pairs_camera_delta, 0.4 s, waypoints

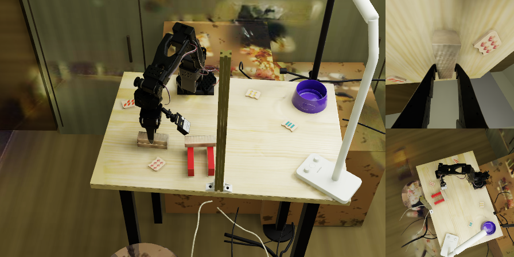R -98 16 1281, -1 68 74, -14 73 -67, 24. Camera 991, -1 -67 -74

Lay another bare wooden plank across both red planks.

position x=+0 y=-9 z=-12 rotation rx=+0.9 ry=+0.4 rz=-0.3 grip=-5
